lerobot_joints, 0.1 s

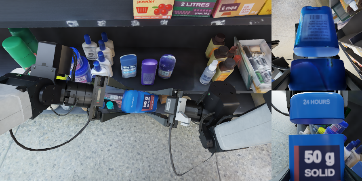R joints 8 103 21 73 -69 -42, 279 -32 130, 22 97 -6, 82 -16 54, 56. L joints -10 79 47 -25 64 -90, 257 28 183, 7 -93 -37, 82 -16 54, 57. Camera 54 4 554, 53 0 -85, 0 -100 0
{"right_j1.pos": 8.2, "right_j2.pos": 102.9, "right_j3.pos": 20.6, "right_j4.pos": 73.1, "right_j5.pos": -68.7, "right_j6.pos": -41.6, "right_grip.pos": 57, "left_j1.pos": -10.4, "left_j2.pos": 79.2, "left_j3.pos": 46.5, "left_j4.pos": -24.5, "left_j5.pos": 64.0, "left_j6.pos": -89.6, "left_grip.pos": 58}

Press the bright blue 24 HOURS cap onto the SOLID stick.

{"right_j1.pos": 8.7, "right_j2.pos": 101.6, "right_j3.pos": 20.2, "right_j4.pos": 72.5, "right_j5.pos": -67.8, "right_j6.pos": -40.9, "right_grip.pos": 14, "left_j1.pos": -10.9, "left_j2.pos": 78.7, "left_j3.pos": 45.6, "left_j4.pos": -22.8, "left_j5.pos": 63.0, "left_j6.pos": -90.8, "left_grip.pos": 16}
